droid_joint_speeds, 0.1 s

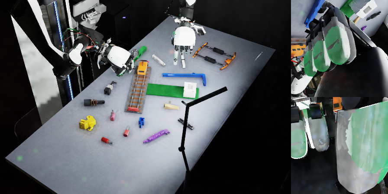R joints -43 -112 44 71 94 -125, 217 104 14, -2 65 -76, -100 -4 -1, 41, tips 34 104 73, 35 39 79, 22 75 8, 38 73 -4, 53 71 -16. L joints 40 -51 84 82 -48 -10, 397 282 73, -51 -13 -85, 55 -81 -21, 95, tips 20 -133 80, 21 -12 85, 19 -74 16, 36 -73 4, 52 -73 -7. Camera 999 -866 1044, -40 59 -70, 83 56 0

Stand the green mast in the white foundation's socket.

[0.00, 0.00, 0.00, 0.00, 0.00, 0.00, 0.61, 0.000, 0.000, 0.000, 0.000, 0.000, 0.000, 0.000, 0.000, 0.000, 0.000, 0.000, 0.000, 0.000, 0.000, 0.000, 0.00, 0.00, 0.00, 0.00, 0.00, 0.00, 0.00, 0.000, 0.000, 0.000, 0.000, 0.000, 0.000, 0.000, 0.000, 0.000, 0.000, 0.000, 0.000, 0.000, 0.000, 0.000]
